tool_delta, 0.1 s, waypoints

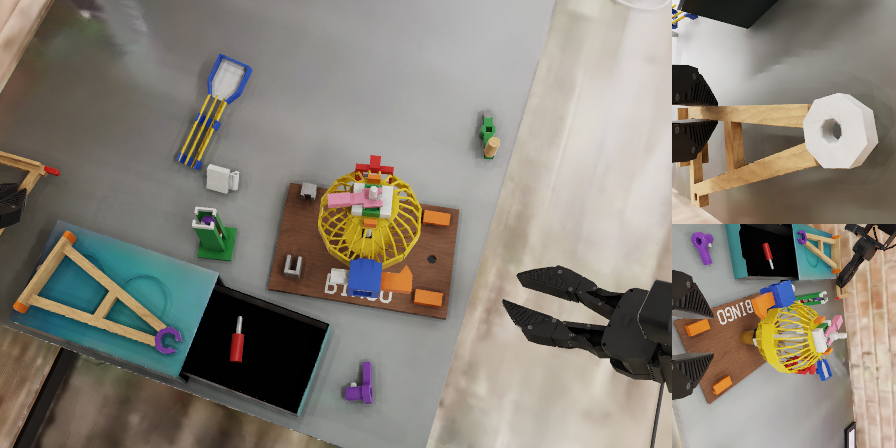R 224 832 202, -70 57 43, 53 0 85, 34. L -472 963 382, 34 68 65, -88 -1 47, 13. Camera 1013, 0 94 33, 100 0 0

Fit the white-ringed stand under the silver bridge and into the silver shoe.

R500501500500500500501 L480496507500499500487
